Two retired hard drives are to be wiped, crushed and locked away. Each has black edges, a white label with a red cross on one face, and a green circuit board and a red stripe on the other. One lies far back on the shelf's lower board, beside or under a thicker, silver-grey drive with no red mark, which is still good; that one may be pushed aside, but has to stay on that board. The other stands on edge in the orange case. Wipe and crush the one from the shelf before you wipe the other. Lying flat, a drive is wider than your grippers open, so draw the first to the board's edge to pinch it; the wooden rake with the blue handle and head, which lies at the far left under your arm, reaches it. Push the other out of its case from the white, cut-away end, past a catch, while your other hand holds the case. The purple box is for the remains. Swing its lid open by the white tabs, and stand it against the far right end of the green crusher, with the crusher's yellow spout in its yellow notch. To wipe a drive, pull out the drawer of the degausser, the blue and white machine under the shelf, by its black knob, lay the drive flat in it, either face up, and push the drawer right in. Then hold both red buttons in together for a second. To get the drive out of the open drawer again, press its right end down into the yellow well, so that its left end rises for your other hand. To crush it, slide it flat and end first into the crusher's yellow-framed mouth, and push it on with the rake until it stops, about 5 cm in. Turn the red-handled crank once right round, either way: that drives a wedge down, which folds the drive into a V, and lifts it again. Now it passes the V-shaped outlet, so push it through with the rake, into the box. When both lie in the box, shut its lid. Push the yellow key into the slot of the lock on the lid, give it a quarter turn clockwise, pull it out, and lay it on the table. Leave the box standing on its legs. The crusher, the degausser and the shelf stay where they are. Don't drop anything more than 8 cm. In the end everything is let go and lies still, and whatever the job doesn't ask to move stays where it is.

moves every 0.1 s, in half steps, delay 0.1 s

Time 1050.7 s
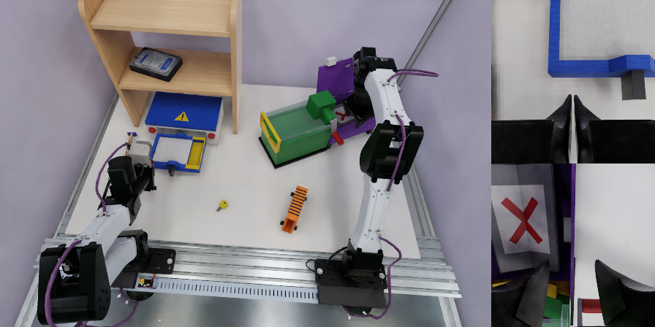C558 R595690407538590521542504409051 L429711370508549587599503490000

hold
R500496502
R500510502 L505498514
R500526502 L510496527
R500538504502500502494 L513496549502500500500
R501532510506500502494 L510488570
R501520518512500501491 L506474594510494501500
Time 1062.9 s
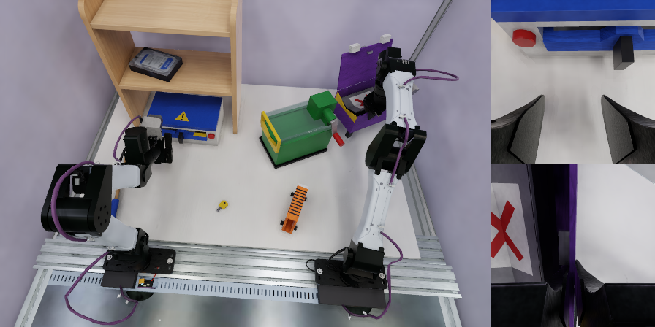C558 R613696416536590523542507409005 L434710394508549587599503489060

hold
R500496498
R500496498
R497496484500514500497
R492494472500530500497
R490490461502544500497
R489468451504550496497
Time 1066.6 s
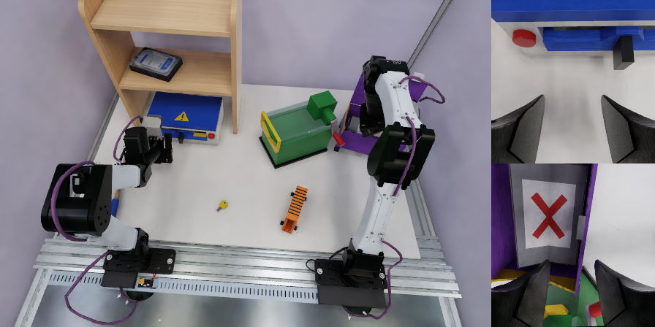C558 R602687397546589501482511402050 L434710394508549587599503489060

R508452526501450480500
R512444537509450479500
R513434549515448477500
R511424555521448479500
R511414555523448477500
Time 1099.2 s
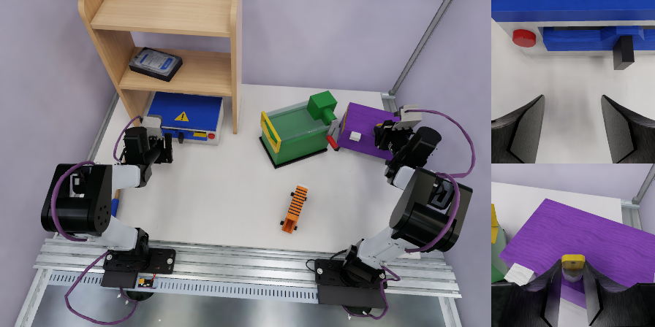C558 R613684397495514599600495506023 L434710394508549587599503489060

R508516502494560508490
R508516498494560508490
R508516496494562508490
R509516491496562508490
R509516489496562508490
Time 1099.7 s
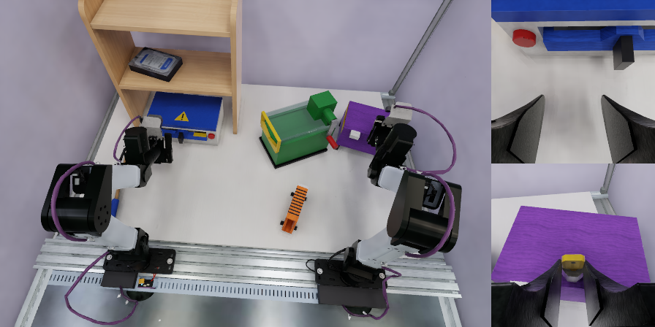C558 R613684398526514596597495474023 L434710394508549587599503489060

R509516489497562510490
R509516491497562510490
R509516491496562508490
R509516489496562508490
R509514489496560508490
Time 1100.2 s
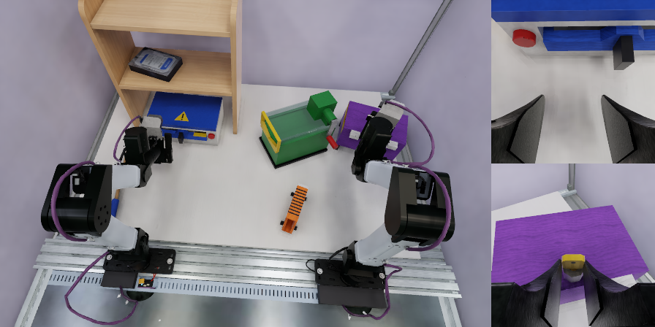C558 R612684398555513583583496445023 L434710394508549587599503489060

R509514489496560508490
R509514489496560508490
R509514489496560506490
R507514490496560506490
R507514490498560504490
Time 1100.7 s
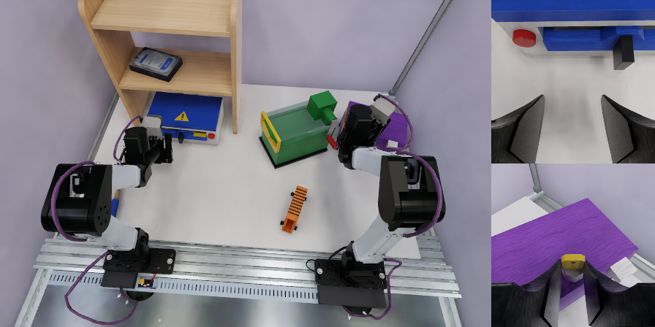C558 R612684398578513561562498421023 L434710394508549587599503489060

R507514490498558504490
R507514488498542502490
R505514488498526502490
R501514488498514502490
R499514490496508502490
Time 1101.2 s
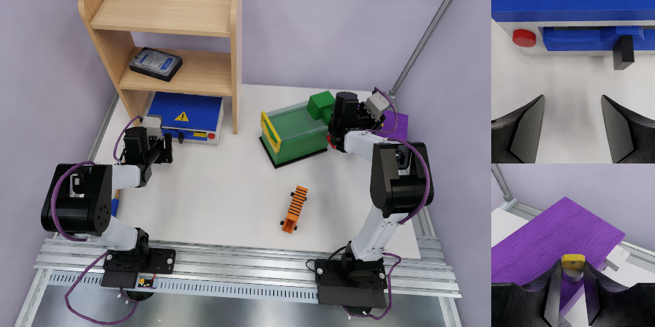C558 R612684398591514540541499409023 L434710394508549587599503489060

R500514492494508500490
R501514490494506500490
R502514492494506500490
R501514490492504498490
R500514492492502498490
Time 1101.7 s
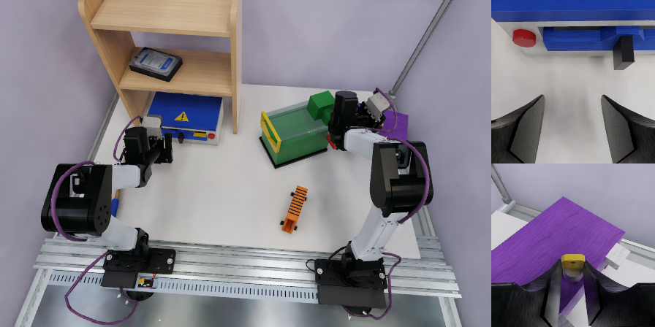C558 R612684398591514538538502408023 L434710394508549587599503489060

R500512492490502499490
R502514492490502499490
R502506492492500498490
R502498494492500498490
R500490496494498498490
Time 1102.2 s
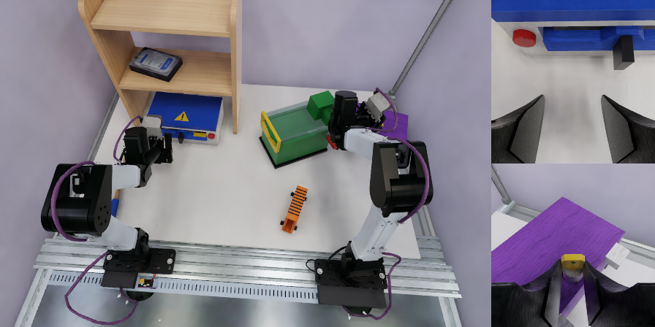C558 R612684398592514538538502407023 L434710394508549587599503489060

R500484496
R500476498496496500490
R500468500498494500490
R498460500500494500490
R496452502502492500490
R496442502502492500490
R496430502502494500490
R498430500
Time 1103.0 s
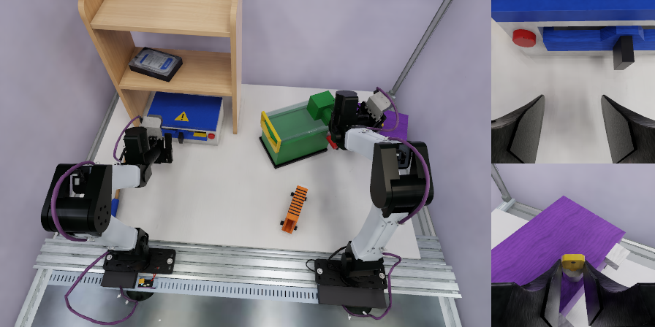C558 R612684398591516539539500408023 L434710394508549587599503489060

R498432500506496498490
R500436498508498500490
R498438500510498497490
R500440500510498497490
R500440500510498497490
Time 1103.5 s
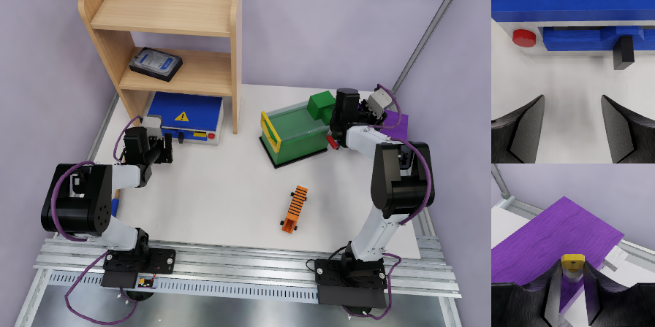C558 R612683398590517539540498408023 L434710394508549587599503489060

R500442498510500497490
R500454500510500497490
R500476500
hold
R500512502
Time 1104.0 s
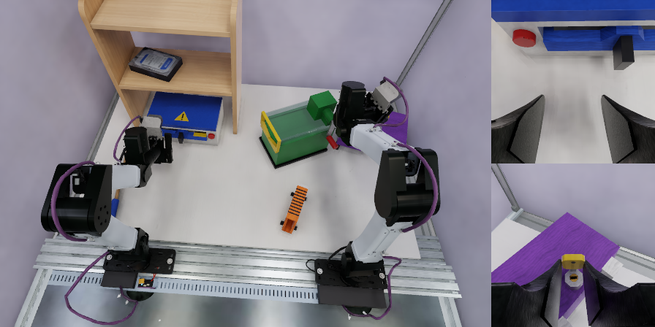C558 R612674398590514541541502409023 L434710394508549587599503489060

R500512502
R500512502
R500514502
R500514500
R500516500
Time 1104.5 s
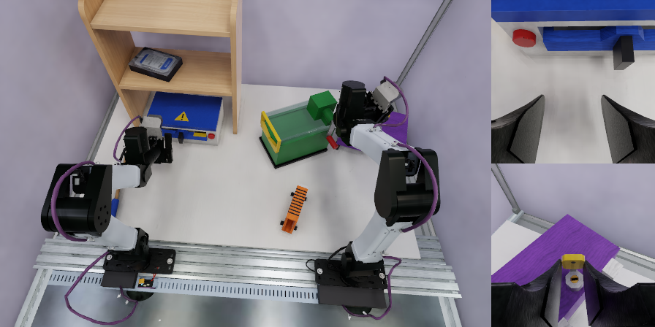C558 R612673398590513541541503409023 L434710394508549587599503489060

R498516500
R498512498
R500508498
R500506498
R500506498
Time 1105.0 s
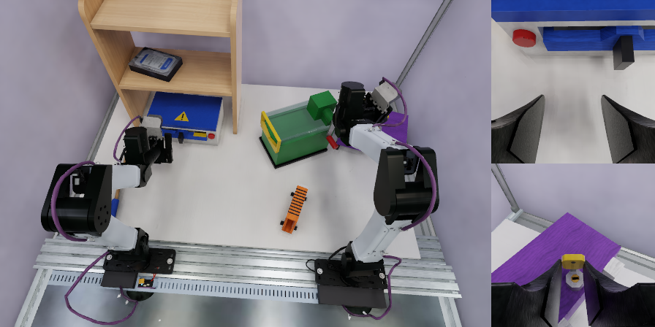C558 R612675399590514541541502409023 L434710394508549587599503489060

R500504498
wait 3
R497468490494498504490
R495436484491496509490
R490448465481488517490
R483458453478482525490
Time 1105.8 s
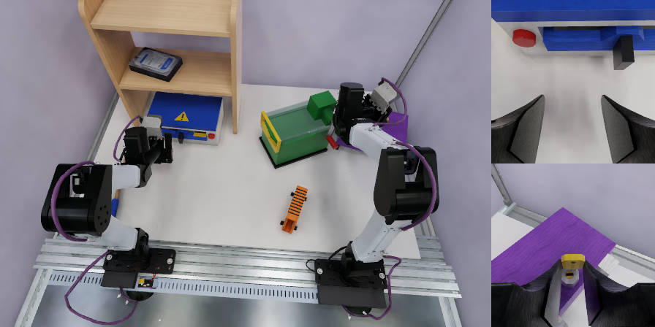C558 R612675397590517540541497409023 L434710394508549587599503489060

R480492435472478532490
R478520431464476536490
R476538431460476538490
R476544429458476539490
R479540425460478540490
